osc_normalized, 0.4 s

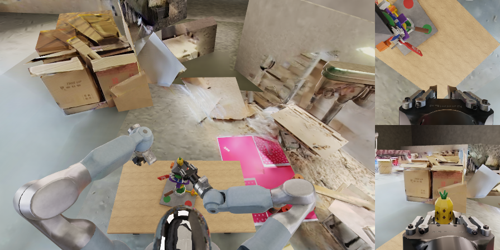R 503 14 751, 82 53 -21, 55 -84 1, 33. L 463 214 798, 19 17 -97, -63 77 1, 21. Camera -59 1 1676, 68 -3 -74, -1 -100 2

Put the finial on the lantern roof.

[-0.002, 0.001, -0.003, 0.004, 0.009, -0.221, 0.72, 0.000, 0.000, 0.000, 0.000, 0.000, 0.000, 0.60]
